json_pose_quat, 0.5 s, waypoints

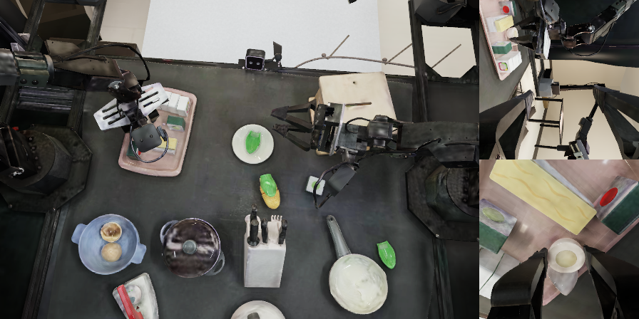R -117 -251 30, 1 2 -100, 56 -83 -1, 35. L -71 43 203, -14 -98 -17, 1 -17 99, 62. Camera 168 -21 748, -29 0 -96, -6 100 2
{"right": {"position": [-0.117, -0.251, 0.030], "rotation": [0.008, -0.957, -0.291, -0.010], "gripper": 0.035}, "left": {"position": [-0.071, 0.043, 0.203], "rotation": [0.643, 0.763, -0.042, -0.058], "gripper": 0.062}}

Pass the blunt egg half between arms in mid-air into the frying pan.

{"right": {"position": [-0.104, -0.188, 0.126], "rotation": [0.164, -0.888, -0.428, -0.035], "gripper": 0.014}, "left": {"position": [-0.063, 0.037, 0.180], "rotation": [0.664, 0.745, -0.047, -0.040]}}
